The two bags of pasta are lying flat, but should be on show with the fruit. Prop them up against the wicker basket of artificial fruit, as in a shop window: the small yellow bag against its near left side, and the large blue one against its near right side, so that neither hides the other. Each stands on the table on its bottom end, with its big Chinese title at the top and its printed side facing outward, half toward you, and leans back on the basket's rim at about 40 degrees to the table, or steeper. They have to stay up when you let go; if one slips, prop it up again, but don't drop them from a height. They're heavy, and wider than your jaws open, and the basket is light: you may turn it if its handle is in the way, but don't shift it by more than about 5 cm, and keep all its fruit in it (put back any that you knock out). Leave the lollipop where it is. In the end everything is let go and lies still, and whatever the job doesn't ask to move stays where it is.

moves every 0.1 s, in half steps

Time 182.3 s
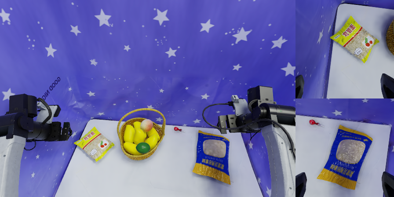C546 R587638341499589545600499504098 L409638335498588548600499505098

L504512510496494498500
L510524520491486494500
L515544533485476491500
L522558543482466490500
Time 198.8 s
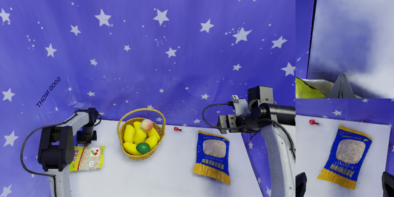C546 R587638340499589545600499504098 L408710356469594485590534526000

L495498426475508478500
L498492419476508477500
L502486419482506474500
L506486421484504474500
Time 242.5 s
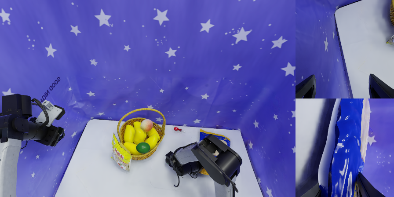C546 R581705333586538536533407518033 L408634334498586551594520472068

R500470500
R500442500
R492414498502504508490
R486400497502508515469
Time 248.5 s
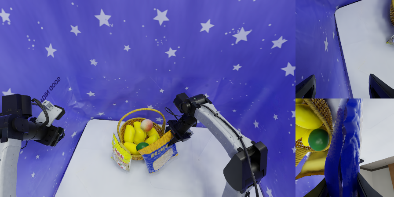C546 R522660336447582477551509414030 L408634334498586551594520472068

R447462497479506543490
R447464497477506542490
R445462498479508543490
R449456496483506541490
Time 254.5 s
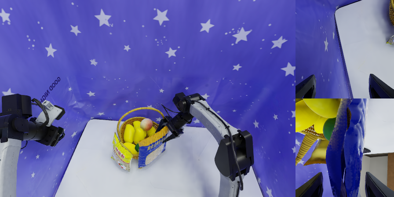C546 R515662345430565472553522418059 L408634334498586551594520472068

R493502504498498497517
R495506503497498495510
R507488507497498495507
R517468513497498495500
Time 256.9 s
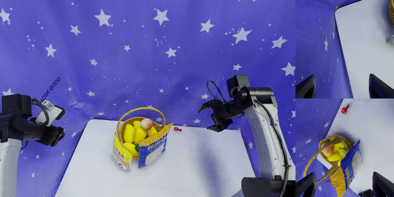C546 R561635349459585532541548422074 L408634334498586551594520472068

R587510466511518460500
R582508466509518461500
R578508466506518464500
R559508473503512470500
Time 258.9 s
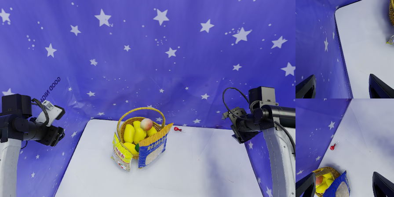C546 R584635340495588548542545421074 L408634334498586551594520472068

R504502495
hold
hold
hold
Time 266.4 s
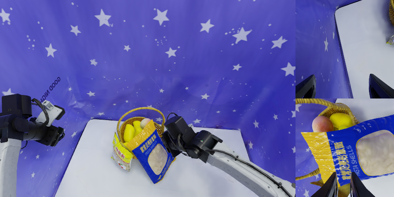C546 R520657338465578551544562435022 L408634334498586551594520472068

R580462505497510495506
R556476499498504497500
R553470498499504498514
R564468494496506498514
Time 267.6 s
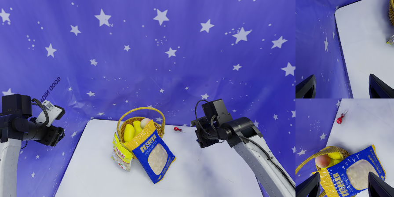C546 R554646340481585549533552421066 L408634334498586551594520472068

R576468491497510495508
R551476492500504496500
R548480494500502496500
R559480492495506496500
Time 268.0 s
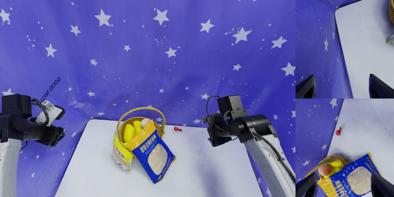C546 R565642340487586549527551418070 L408634334498586551594520472068

R570476495494508494500
R548482499497504495500
R537488496498500497500
R534490491496500498500
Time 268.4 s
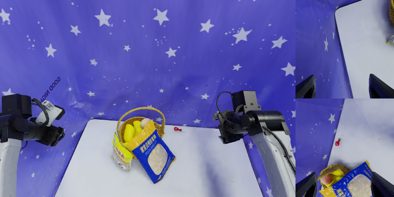C546 R575639341493587548523549416070 L408634334498586551594520472068

R534490491496502498500
R526490493
R521494492497498499500
R516494492497498499500
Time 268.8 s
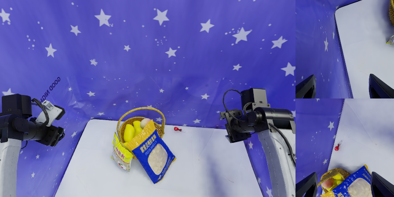C546 R581637341495588548522548415070 L408634334498586551594520472068

R512496493
R510496494497500499500
R511498491
R512496493
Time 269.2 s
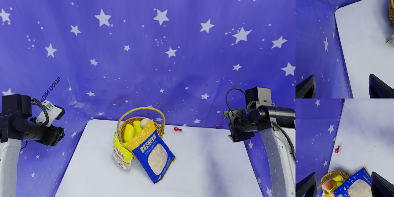C546 R584636341496588548521547414070 L408634334498586551594520472068

R506498491
R500500493
R495502491
R495502491
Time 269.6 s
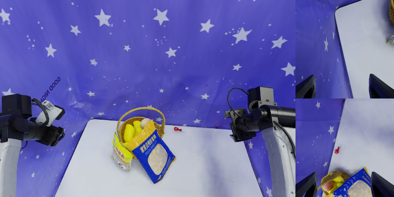C546 R585636341496588548521548415070 L408634334498586551594520472068

R496502493
R496502493
R497500495
R498500497
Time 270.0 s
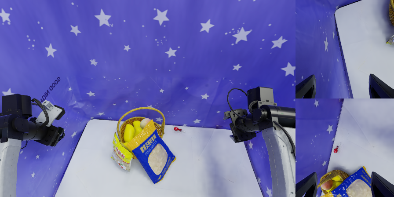C546 R584636340496588547521547414070 L408634334498586551594520472068

hold
hold
hold
hold
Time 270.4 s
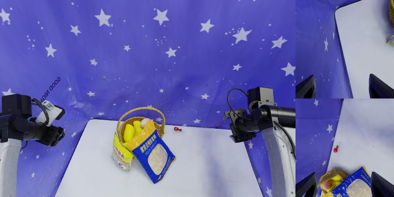C546 R584636340495588547522547414070 L408634334498586551594520472068

hold
hold
hold
hold
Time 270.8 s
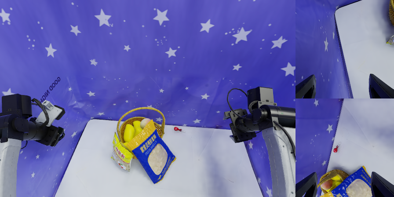C546 R584636340495588547522547414070 L408634334498586551594520472068

hold
hold
hold
hold
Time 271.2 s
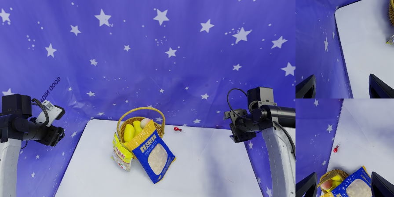C546 R584636340495588547522547414070 L408634334498586551594520472068

done
